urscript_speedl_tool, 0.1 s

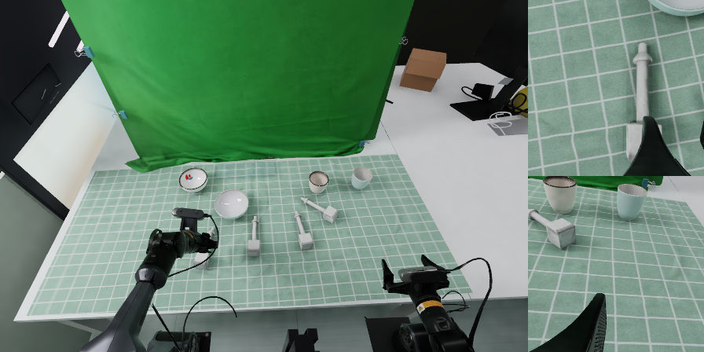R 375 718 270, 3 37 93, 98 -17 4, 100. L -210 728 348, 6 89 45, 99 0 -13, 35. Camera 855, -2 77 63, 100 2 0

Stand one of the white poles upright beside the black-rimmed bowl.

speedl(in_tool([0.000, 0.000, 0.000, 0.00, 0.00, 0.00]), a=5) # right
rq_move(0) # right
speedl(in_tool([0.018, -0.007, 0.056, -0.03, -0.29, 0.03]), a=5) # left
rq_move(167) # left
